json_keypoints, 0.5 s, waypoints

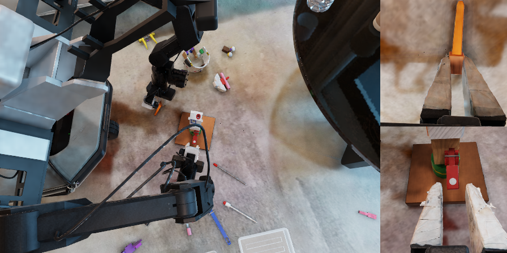R 306 -70 83, 20 91 -37, 97 -23 -2, 22. L 177 142 19, -5 -21 -98, -91 41 -4, 15. Camera 298 -308 987, 0 33 -94, 100 0 0
{"right": {"points": [281.6, -178.4, 128.1, 285.4, -65.0, 83.8, 326.5, -74.5, 83.0]}, "left": {"points": [182.9, 166.5, 136.0, 161.2, 149.1, 18.0, 193.5, 134.6, 19.5]}}

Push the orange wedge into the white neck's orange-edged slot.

{"right": {"points": [281.5, -178.2, 128.1, 285.8, -64.9, 83.8, 325.9, -74.2, 82.9]}, "left": {"points": [180.0, 134.8, 185.3, 168.8, 109.6, 68.1, 188.6, 107.0, 68.5]}}
